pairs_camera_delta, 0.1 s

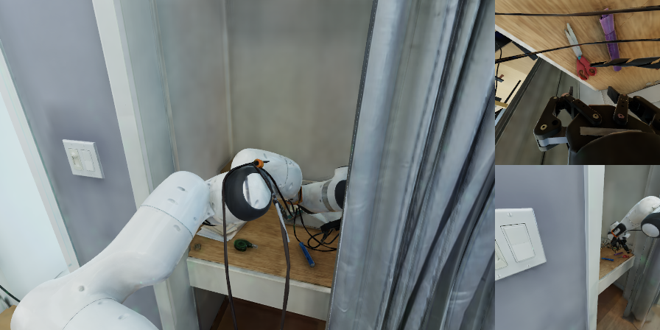R 393 342 899, 22 97 -5, 91 -19 37, 81. Camera 761, -2 -91 -42

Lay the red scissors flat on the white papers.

position x=+0 y=+1 z=+0 rotation rx=+0.2 ry=+0.0 rz=-0.1 grip=-1
